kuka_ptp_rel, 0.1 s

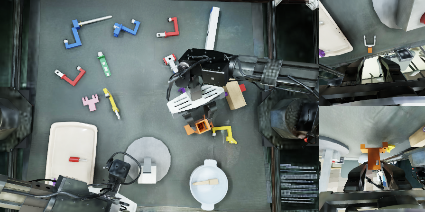R joints -20 18 16 32 89 39, -16 -155 94, -65 -28 -71, 39 -92 1, 36. L joints -26 19 9 -19 59 -89, -255 118 60, -28 8 -96, -31 -95 1, 43. Camera -3 -2 699, 7 -5 -100, 0 -100 5

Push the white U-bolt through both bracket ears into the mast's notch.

R: GRIP(0.0)
L: PTP_REL {A1 -0.01, A2 0.46, A3 0.48, A4 -0.66, A5 -1.08, A6 0.14}
L: GRIP(41.8)
